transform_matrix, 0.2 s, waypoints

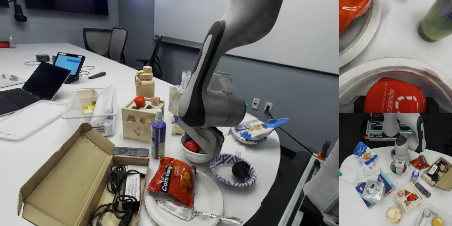R 402 97 51, 14 7 -99, 97 -22 12, 58. Camera 81 568 459, 62 -64 -44, -70 -71 6
matrix: 0.205 0.969 0.135 0.402 0.974 -0.216 0.069 0.097 0.096 0.117 -0.988 0.051; gripper: 0.058

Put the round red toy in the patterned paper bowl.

matrix: 0.216 0.965 0.148 0.403 0.971 -0.228 0.067 0.099 0.099 0.129 -0.987 0.097; gripper: 0.051
